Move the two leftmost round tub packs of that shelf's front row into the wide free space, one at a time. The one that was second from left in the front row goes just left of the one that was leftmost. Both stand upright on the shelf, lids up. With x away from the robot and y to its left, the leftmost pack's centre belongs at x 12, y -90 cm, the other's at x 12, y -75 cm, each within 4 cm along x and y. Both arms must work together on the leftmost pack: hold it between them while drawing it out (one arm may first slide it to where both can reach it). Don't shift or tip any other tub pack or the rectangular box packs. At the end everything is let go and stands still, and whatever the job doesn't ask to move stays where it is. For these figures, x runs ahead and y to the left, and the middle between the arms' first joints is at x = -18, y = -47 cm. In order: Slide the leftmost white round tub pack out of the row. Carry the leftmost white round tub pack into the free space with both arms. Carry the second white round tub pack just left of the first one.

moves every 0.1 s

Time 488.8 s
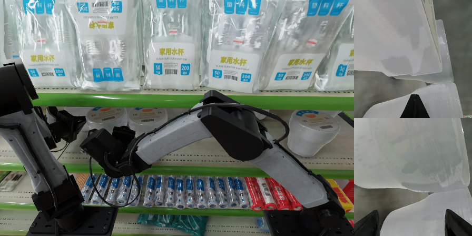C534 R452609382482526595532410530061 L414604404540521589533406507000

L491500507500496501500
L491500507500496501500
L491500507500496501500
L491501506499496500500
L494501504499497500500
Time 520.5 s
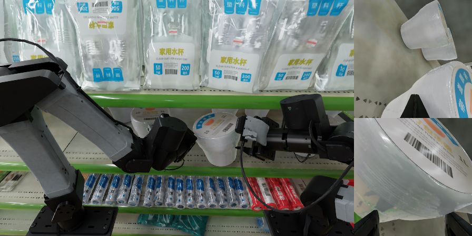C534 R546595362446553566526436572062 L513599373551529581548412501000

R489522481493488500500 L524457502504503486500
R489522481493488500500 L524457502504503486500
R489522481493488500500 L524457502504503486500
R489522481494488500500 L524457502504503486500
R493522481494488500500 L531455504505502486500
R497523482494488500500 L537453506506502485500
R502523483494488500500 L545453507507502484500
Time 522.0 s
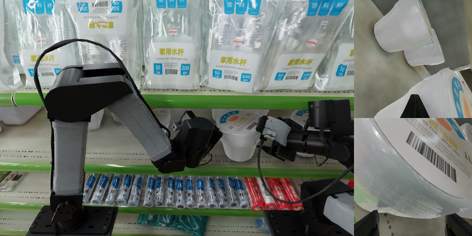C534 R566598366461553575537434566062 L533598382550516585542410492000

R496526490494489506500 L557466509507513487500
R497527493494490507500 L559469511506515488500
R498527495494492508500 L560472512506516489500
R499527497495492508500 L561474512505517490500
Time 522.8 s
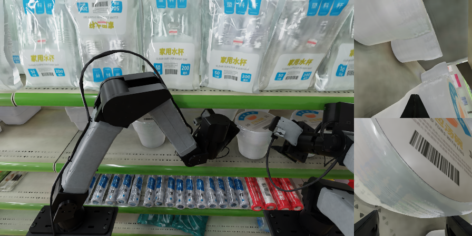C534 R582605372475557578548437561062 L552602393558511581538409486000

R484522493497489509500 L542477500504513491500
R481522491497488509500 L538481498503513493500
R479521490497488509500 L535485495503513495500
R477520489497488510500 L534488494503513496500
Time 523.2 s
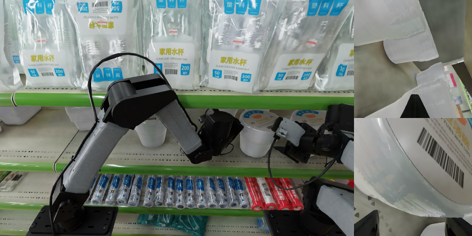C534 R585607373478558579550437560062 L556602396560509580535408484000

R476520489497488510500 L532490493502512496500
R476521489497488510500 L531492491502512497500
R475522488496488510500 L530495490501512498500
R475524487495488510500 L530497490501512498500
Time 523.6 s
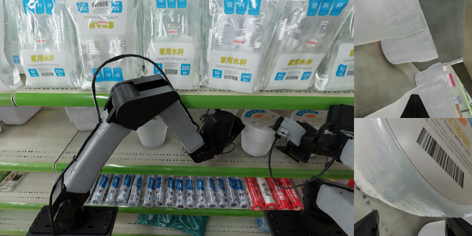C534 R587607374479557579551437559062 L557602397560508580535408483000

R475524486495488510500 L529498489501512499500
R474524485495488510500 L528498488501512499500
R473524484495487510500 L526498487501512499500
R472524484495488510500 L526498486501512499500
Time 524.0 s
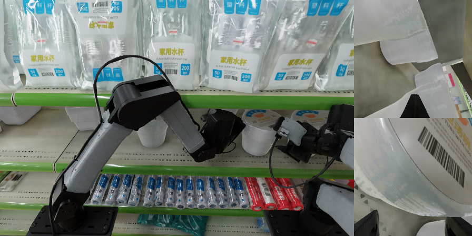C534 R587607375479557580551437559062 L558602398560508579534408483000

R472523484495488510500 L525498486501512499500
R472524484494488510500 L525498486501512499500
R472523484494488510500 L525498486501512499500
R472523484494488510500 L525498486501512499500
R472523485495488510500 L525498486501512499500
R476521488495490508500 L521498488501510499500
R480518491496492507500 L517498490501508499500
R486515493497494505500 L512499493501506500500
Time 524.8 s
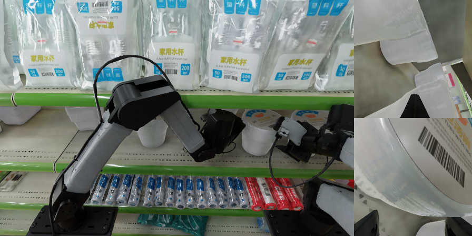C534 R587607375479556580551436558062 L558602398560508579534408483000

R490512495497495504500 L507499495500504500500
R496509495498497502500 L500499498500502500500
R502507494499499501500 L494500501500501500500
R505502488 L487499498
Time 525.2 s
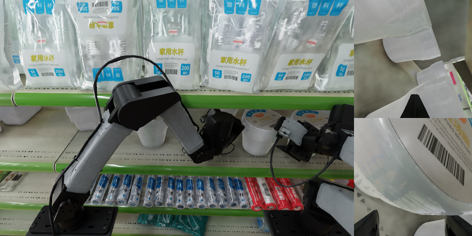C534 R588607375479556580550436558062 L558603397561509579535408483000

R506499482500498502500 L481493496
R505489481504498501500 L476482493501497498500
R501482484508496501500 L475471490501495496500
R497486490508495500500 L481469495502494495500
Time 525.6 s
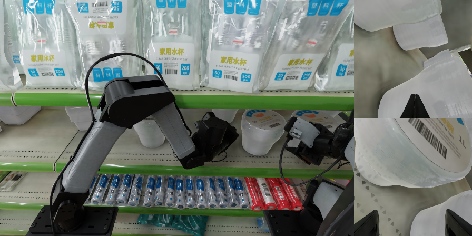C534 R592604370479555581553437557062 L553608391565515575539409484000

R496488491507495501500 L481472497501493495500
R495491489505496502500 L479478499501492496500
R497490490505498501500 L478479499500491496500
R497491492505497500500 L480478501501491495500
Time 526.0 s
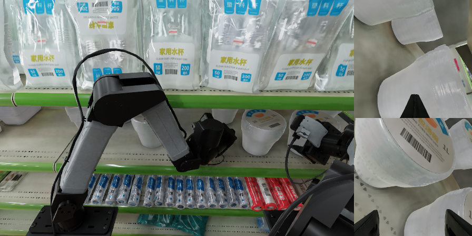C534 R592598367477549584552434553062 L549605384567515573539409484000

R497494493504498501500 L482479505501491495500
R497497493503498501500 L482481507501491496500
R496499494 L483480508501491496500
R496500494 L484479508501491495500
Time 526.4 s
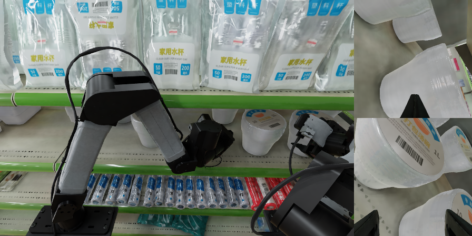C534 R592595365476546585551431551062 L547604381567516573539409484000

R497500494501499502500 L485480507501491495500
R498501494 L485483507501491496500
R497503496 L486484509501491496500
R496504497 L488483512502491496500
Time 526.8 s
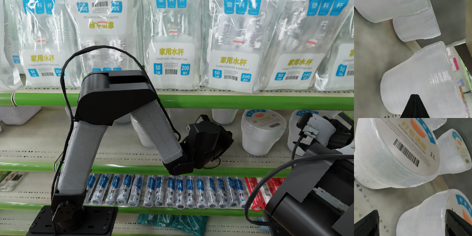C534 R593593365476545586551430551062 L545604379567516573539409485000

R496506497 L489483514502491496500
R497507497499500503500 L489483514502491496500
R497508497499500504500 L490483514502491496500
R497508497498501504500 L490483514502491496500
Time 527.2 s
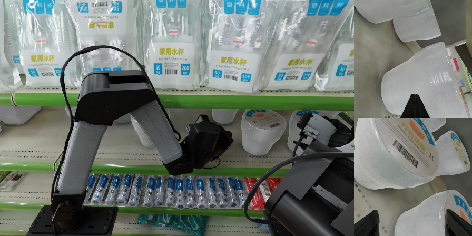C534 R593593365476544586550429550062 L545604379566516573539409485000

R496508497498501504500 L490482514502491496500
R496508497498501504500 L490483514502491496500
R496508497498501504500 L490483514502492496500
R496508497498501504500 L490483513502492496500
R496508497498501504500 L490483513502492496500
R496508497498501504500 L490482514502492496500
R496508497498501504500 L491482513502492496500
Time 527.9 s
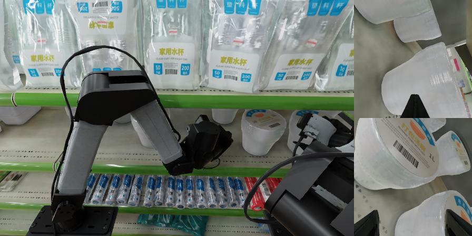C534 R592593364475544586550429550062 L545604379566516573539409485000

R497508497498501503500 L491482514502492496500
R498508498498501503500 L491482514502492496500
R499506499 L491482514502492496500
R499506499 L491482514502492496500
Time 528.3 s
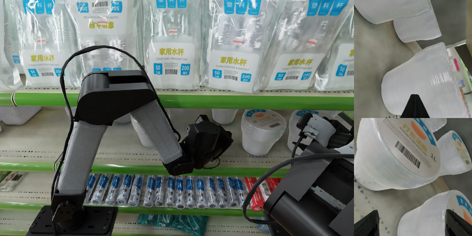C534 R592593364475544586551431550062 L545603379566516574539409485000

R499506499 L491482513502492496500
R499506499 L492485512501493496500
R499506499 L494490509501494497500
R499506499 L496493508501495498500
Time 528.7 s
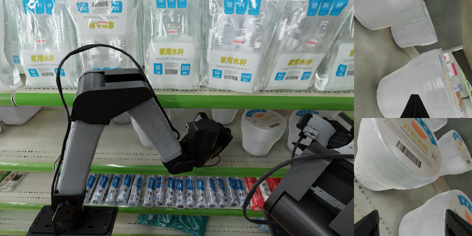C534 R592593364475544586552431550062 L544601380564514575538409485000

R499505499 L496494508501496498500
R500503499 L497494507500496498500
L497494507500497498500
L497494507500497498500
L497494507501497498500
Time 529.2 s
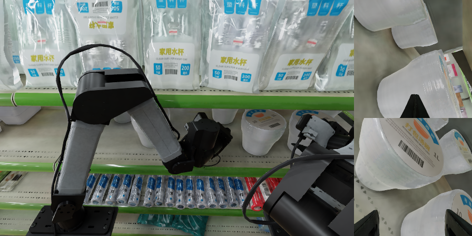C534 R592594364475544586553432551062 L544601380564514576538409485000

R500501500500500500536 L497494507501497498540
R500501500500499500536 L497494507501497498540
R500501500500499500516 L497494507501497498540
L497494507501497498540
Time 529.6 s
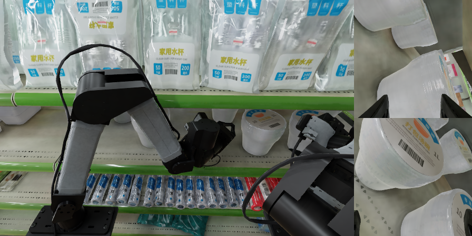C534 R592594364475544586553432551097 L544601380564514576538409485059

L497494507501497498540
L497494507501497498529
L497495506500497499514
L498496506500497499505
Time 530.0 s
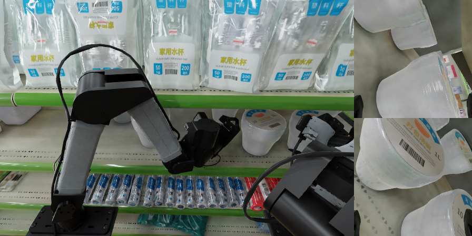C534 R592595364474545586552432551097 L544600381563513577537408485098

L498495505
L499496505
L499496504
L500496504
L500496504
L500496504
L500496504
L500496504
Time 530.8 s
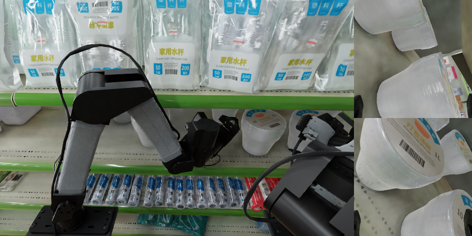C534 R592595364474544586552432551097 L543600381562513577537408486098

L500496504
L500496503
L501497501
L501498500
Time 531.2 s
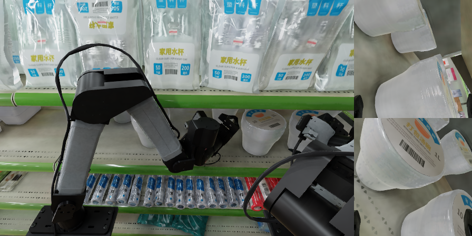C534 R592595364474544586552432551097 L543599382561513578537408486098

hold
hold
hold
hold
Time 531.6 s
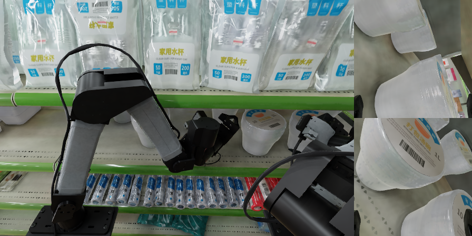C534 R592595364474544586552432551097 L543599382561513578537408486098

hold
hold
hold
hold
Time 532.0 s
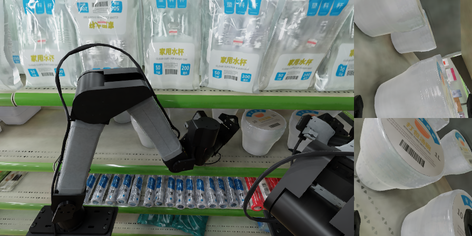C534 R592595364474544586552432551097 L543599382561513578537408486098

hold
hold
hold
hold
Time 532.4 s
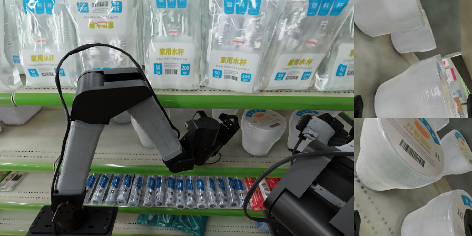C534 R592595364474544586552432551097 L543599382561513578537408486098

done
